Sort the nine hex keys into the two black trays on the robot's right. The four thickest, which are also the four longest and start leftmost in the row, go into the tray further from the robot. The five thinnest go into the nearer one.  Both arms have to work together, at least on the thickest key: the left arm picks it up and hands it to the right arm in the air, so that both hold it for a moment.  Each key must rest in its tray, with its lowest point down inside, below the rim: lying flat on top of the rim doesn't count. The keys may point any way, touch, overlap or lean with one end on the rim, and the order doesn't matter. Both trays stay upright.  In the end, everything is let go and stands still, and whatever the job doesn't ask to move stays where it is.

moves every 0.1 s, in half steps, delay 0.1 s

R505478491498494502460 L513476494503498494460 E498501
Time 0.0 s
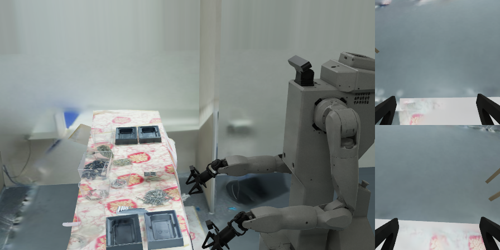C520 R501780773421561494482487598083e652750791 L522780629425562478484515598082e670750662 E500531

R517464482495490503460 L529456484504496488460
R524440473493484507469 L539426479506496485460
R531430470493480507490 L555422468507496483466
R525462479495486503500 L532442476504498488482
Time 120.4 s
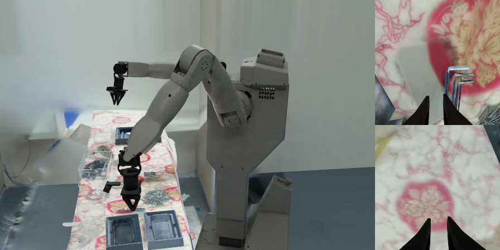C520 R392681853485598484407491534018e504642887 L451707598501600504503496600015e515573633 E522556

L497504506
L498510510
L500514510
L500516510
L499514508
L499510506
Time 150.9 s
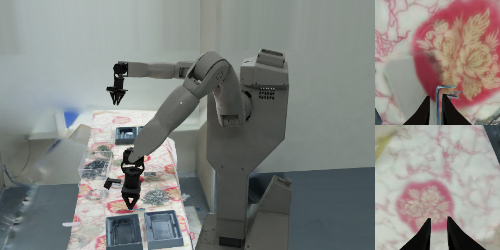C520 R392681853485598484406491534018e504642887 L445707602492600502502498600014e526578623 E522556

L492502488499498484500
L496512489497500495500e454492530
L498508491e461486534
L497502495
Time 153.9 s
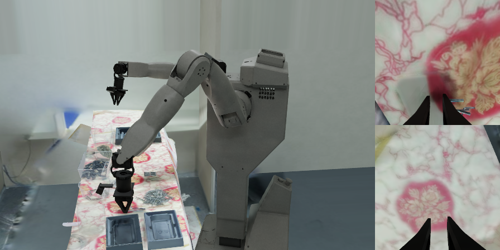C520 R392681853485598484407491534018e504642887 L444710598499600502501498600014e513576630 E522556

L516480503502496498500
L525476507502494498500
L525486507
L519496508502496500500
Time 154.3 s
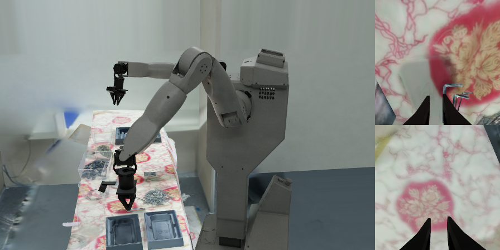C520 R392681853485598484407491534018e504642887 L448706599500600503498497600014e515574631 E522556

L515504507
L515506505
L510504502
hold
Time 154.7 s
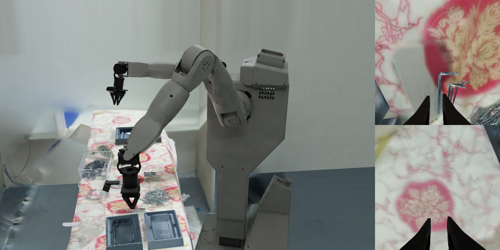C520 R392681853485598484407491534018e504642887 L451706600501600504497496600014e516573632 E522556

hold
hold
L500504500
L502504500
L500504500
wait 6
L500504500
L502520502
L501534506500504500500
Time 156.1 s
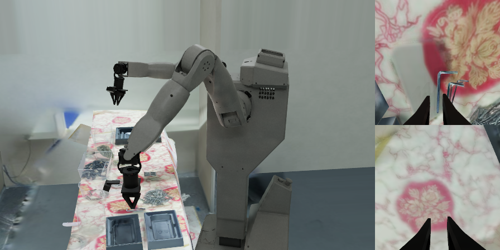C520 R392681853485598484407491534018e504642887 L450706600500600503497497600014e516573632 E522556

L501532504
L505528505
L502520502
L500516502
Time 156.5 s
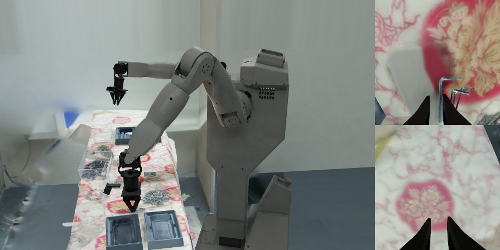C520 R392681853485598484407491534018e504642887 L451710600500600503498497600014e516574630 E522556

L500512502500502500495
L502510502500502500495
L502510502502500500495
L502508502502500500495
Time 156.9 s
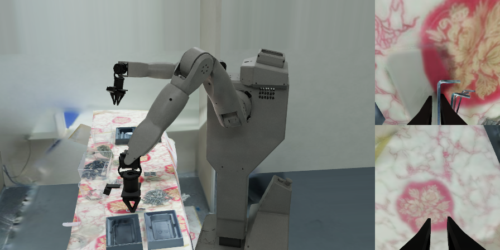C520 R392681853485598484407491534018e504642887 L451711600500600503499497600008e515575630 E522556

L502508502502500500495
L501508504
L501508504
L501508504
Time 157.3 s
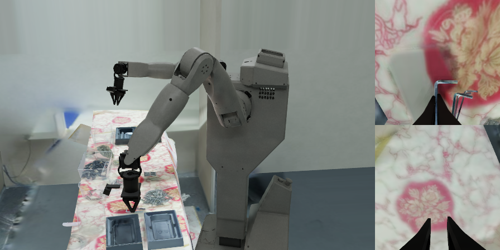C520 R392681853485598484407491534018e504642887 L450711599500600502499498600002e515575630 E522556

L499504504
L497498504
L495486503
L496472501
L497450495
L499432494
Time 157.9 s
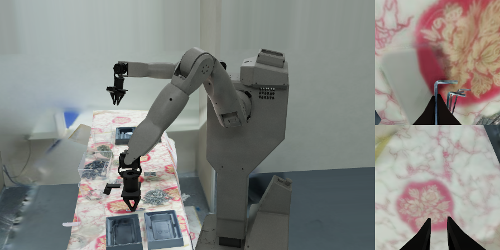C520 R392681853485598484407491534018e504642887 L450709602500600506499494600002e516573631 E522556

L498430489
L500440490
L499466492
L499484494
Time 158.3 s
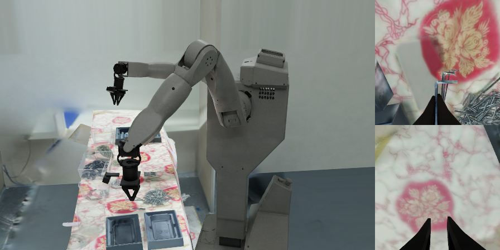C520 R392681853485598484407491534018e504642887 L450697601499600505499495600002e519568635 E522556

L501496494
L501496494
L501496494
L501498494
L501500494
hold
